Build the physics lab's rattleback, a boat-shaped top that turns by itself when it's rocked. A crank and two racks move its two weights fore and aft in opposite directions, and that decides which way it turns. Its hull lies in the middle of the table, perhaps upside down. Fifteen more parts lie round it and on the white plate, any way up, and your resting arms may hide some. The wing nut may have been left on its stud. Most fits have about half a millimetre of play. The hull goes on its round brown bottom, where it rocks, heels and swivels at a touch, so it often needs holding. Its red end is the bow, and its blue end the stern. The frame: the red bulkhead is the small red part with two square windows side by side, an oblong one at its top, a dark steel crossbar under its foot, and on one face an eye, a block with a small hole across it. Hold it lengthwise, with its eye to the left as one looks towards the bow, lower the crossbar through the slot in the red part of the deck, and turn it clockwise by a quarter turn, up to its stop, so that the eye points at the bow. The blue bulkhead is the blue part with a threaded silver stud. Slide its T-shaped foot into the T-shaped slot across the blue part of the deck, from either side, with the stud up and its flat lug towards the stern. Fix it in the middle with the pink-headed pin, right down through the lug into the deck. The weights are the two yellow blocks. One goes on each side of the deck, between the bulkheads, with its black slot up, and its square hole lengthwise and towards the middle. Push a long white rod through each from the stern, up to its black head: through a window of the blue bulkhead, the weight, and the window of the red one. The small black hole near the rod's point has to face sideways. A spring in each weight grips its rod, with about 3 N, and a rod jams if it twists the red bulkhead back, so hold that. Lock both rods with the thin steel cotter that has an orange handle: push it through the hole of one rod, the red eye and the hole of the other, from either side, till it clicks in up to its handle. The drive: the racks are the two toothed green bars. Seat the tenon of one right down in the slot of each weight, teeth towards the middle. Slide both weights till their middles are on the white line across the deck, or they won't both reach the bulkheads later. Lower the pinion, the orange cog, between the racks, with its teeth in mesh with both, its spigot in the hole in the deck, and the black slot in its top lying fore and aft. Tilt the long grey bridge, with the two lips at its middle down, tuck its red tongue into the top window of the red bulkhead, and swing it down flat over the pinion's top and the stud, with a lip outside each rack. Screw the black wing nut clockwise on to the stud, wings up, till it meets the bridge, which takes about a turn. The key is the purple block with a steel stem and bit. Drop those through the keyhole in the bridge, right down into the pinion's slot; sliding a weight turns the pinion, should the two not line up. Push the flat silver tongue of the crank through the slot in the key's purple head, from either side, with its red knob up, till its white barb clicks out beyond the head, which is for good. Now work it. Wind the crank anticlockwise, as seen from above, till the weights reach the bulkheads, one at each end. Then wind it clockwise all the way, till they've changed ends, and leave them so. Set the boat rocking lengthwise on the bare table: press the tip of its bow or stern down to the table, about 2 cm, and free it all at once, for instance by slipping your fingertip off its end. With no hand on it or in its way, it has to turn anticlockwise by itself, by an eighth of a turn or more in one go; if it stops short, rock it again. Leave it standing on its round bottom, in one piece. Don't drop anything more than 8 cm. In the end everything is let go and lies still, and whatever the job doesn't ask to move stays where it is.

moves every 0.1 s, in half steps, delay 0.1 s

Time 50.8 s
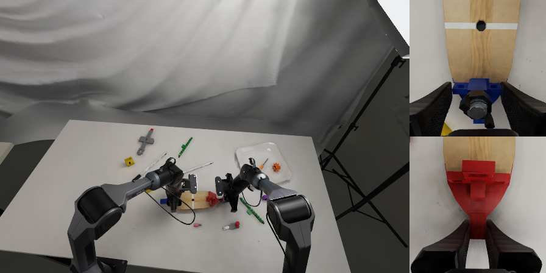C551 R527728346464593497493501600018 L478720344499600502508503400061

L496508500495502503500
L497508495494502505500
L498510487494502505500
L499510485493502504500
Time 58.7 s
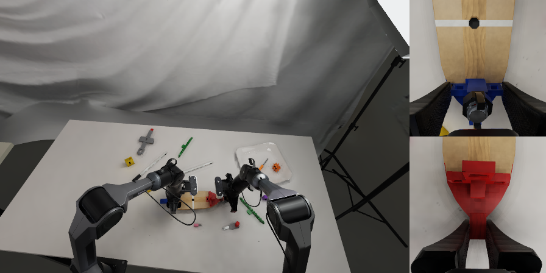C551 R527728346464593497493500600018 L477721342498600500507500400064

L498468505500508500500
L501466506500510500484
L502464508500510500484
L501474506500506500460
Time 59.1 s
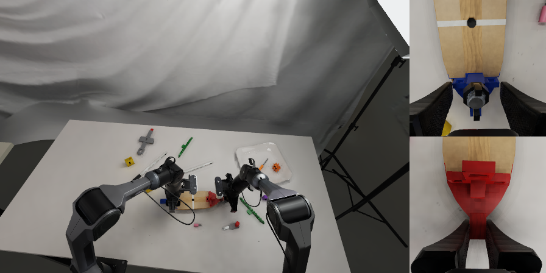C551 R527728346464593497493500600018 L477717342497600500504500400055

L501482506502504499464
L501490506502502499478
L501492506502502499490
L501492506502502499490
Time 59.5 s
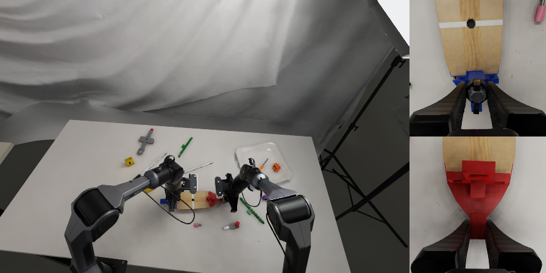C551 R527728346464593497493500600018 L477715342497600500502500400026

L501492506500502500490
L503492505
L503492505
L503494505
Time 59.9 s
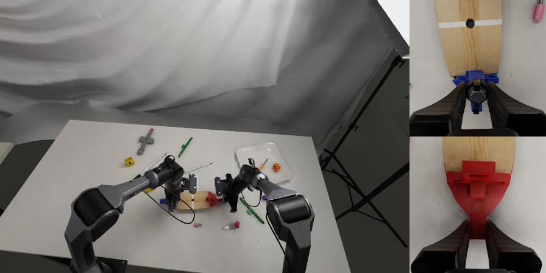C551 R527728346464593497493501600018 L477715342497600499501499400026

R502498504 L504496507
R502496504 L504496507
R502498504 L503496505
R501498502 L502498504
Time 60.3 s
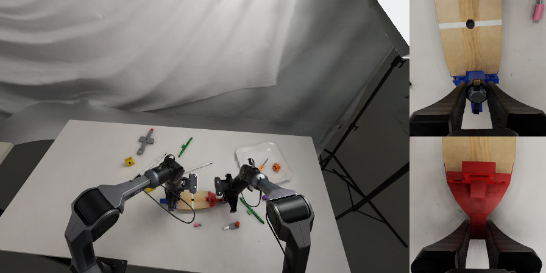C551 R527728346464593497493501600018 L477715342497600499501499400026

hold
hold
L501500502501454497490
L500500500503408496490
L500500500503372496490
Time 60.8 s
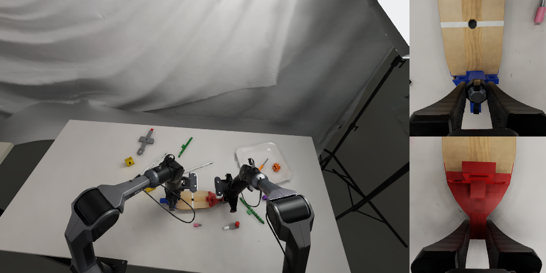C551 R527728346464593497494501600018 L477715342497600499511499401026

L503500501503358496490
L501500502503356496490
L501502502502354495490
L501502502502354495490
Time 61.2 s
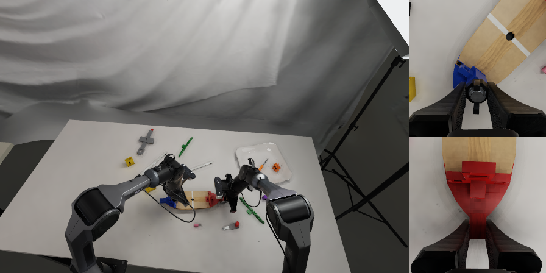C551 R527728346464593497493501600018 L477714342497600499576502435026

L501502502503354496490
L501502502503354496490
L501504502503354496490
L501504502503354496490
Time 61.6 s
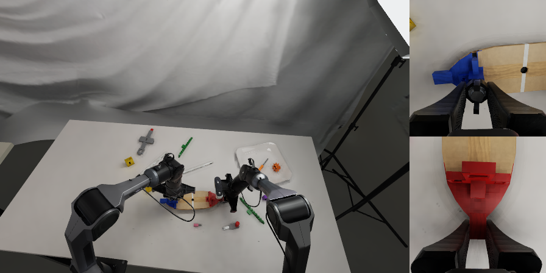C551 R527728346464593497493500600018 L477714342498600499600502510026

L499504503503354496490
L499504503503354496490
L497504504503354496490
L497502504504400498490
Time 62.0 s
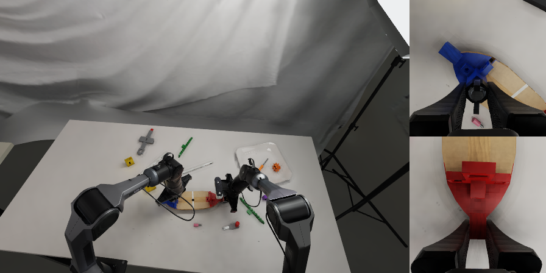C551 R527728346465594497493500600018 L477714342498600499562502578026

L496500502502448499490
L496500500502482499521
L496502500500494500521
L495502498501496502514
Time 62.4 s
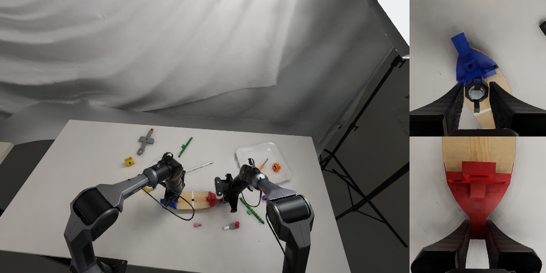C551 R527728346465594497493500600018 L478713343499600500534500594038

L493508495
L494510492
L494510492
L494510492
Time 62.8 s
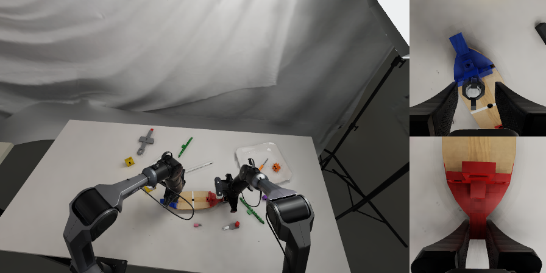C551 R527728346465594497493500600018 L478713344499600501532499595046

L495506494
L496502495
L498500496498546501500
L499500498498592501500
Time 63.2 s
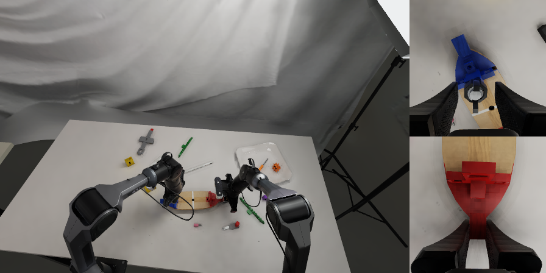C551 R527728346465594497493500600018 L477713343498600501534500594046

L499500498499628503500
L501500497497638504500
L502500499497640504500
L504500498497642504500
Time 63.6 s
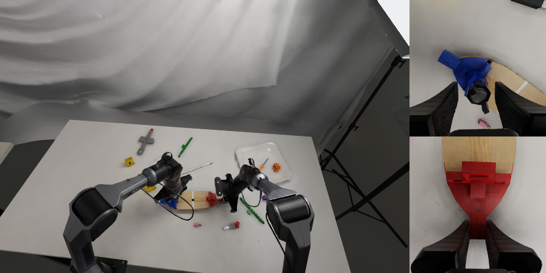C551 R527728346465594497493500600018 L476713343498600501583501555046

L506500499496642502500
L508500498496644502500
L508500498496644502500
L507500496496642502500
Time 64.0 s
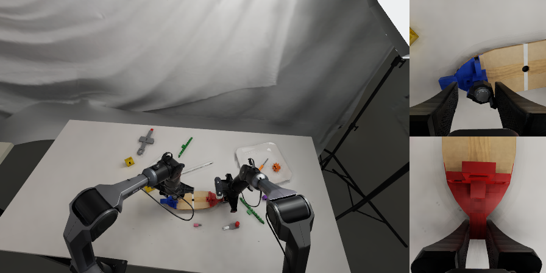C551 R527728346465594497493500600018 L476713344498600502598502480046

L507500496496642502500
L506500495495642504500
L505500493495642504500
L505502493495642504500
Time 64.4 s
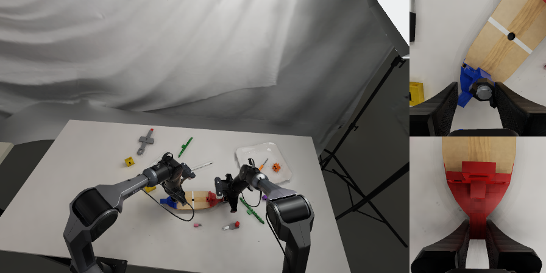C551 R527728346465594497493500600018 L477713344498600502556502417046

L504502494495644504500
L501502493495644504500
L500500491495598504500
L500500491496552502500
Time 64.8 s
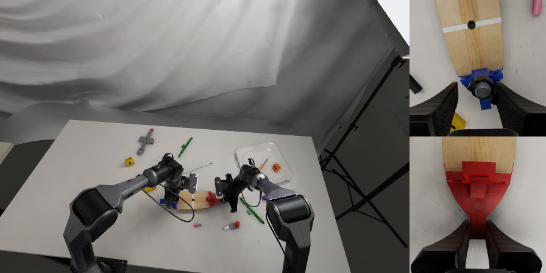C551 R527728346465594497493500600018 L477713344498600501482501402046

L500498491496518502500
L500498491496506502500
L498498492
L501498493
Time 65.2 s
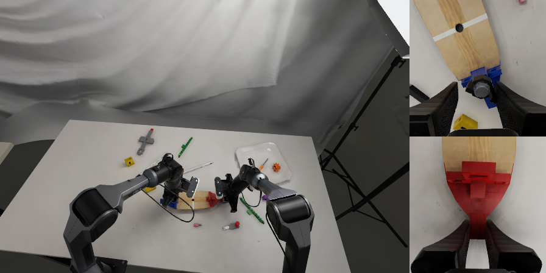C551 R527728346465594497493500600018 L477714344498600501469500405046

L500498496
hold
hold
hold
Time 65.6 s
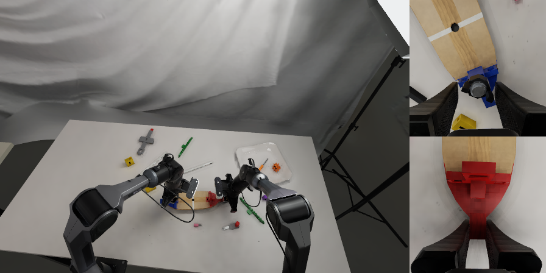C551 R527728346465594497493500600018 L477714343497600500468499405046

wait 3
L504500498502518499507
L506500495500534500507
L506500495500548500500
L503500496500552500500
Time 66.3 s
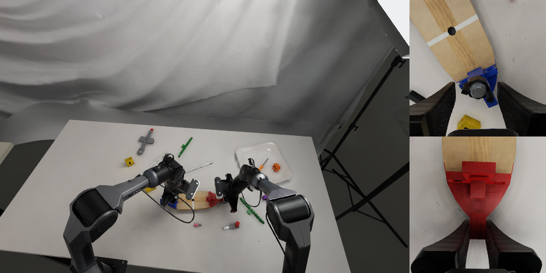C551 R527728346465593497493500600018 L478713342497600500458499409052

L501500497500552500500
L501502497499552503500
L501504497499534503472
L499504498499518503472
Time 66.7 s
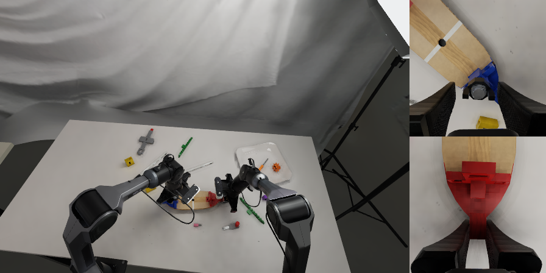C551 R527728346465593497493500600018 L478713342498600500434499425047

L497504499501506502484
L498502501500502500490
L498504501500502500490
L498504501500502500490
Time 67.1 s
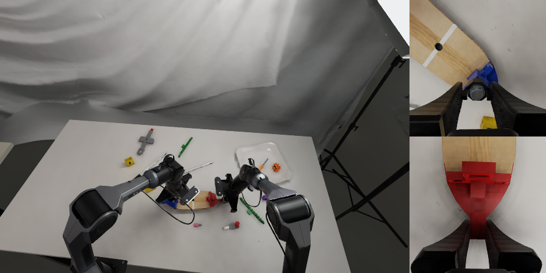C551 R527728346465593497493501600018 L478713342497600500431498428035

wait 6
L499500498
L499496498
L499498498500454500490
L499498498502408499490
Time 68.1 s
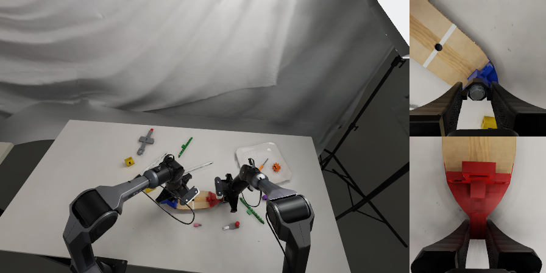C551 R527728346465593497493501600018 L478713342497600500431498428035

L500498500501372497490
L500498500501358497490
L500498500501356497490
L502498499501354497490
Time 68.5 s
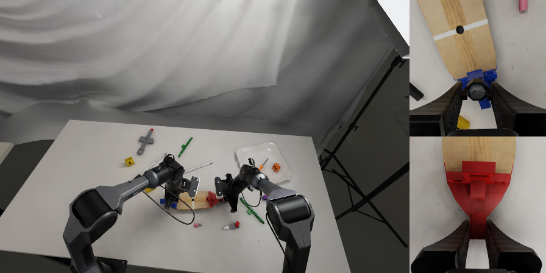C551 R527728346464593497493500600018 L478713342498600501488500401035

L502498499501354497490
L504498498500354496490
L504500498500356496490
L504500500500356496490
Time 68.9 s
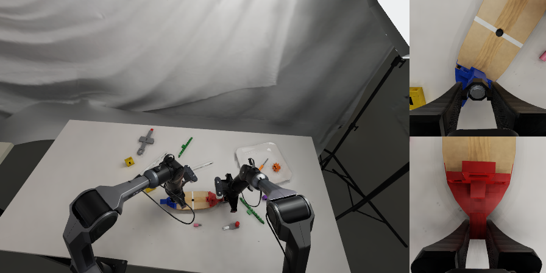C551 R527728346464593497492500600018 L478712342498600501562502422035

L504500500500354496490
L505500502500352496490
L505502502500352496490
L507502501500354496490
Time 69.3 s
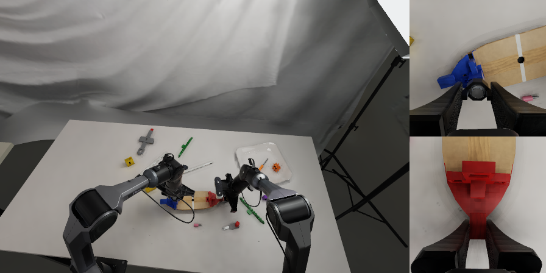C551 R527728346464593497492500600018 L477712342498600501599503489035

L507502501500354496490
L508502503502352495490
L508502503502352495490
L509502505503354496490
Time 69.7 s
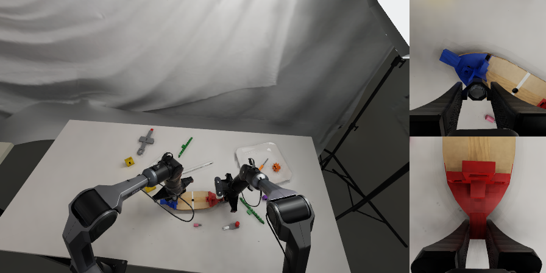C551 R527728346464593497492500600018 L477712342497600500578502563035

L509500505503400496490
L509498505503446496490
L510498506503480496529
L510500506503492496529
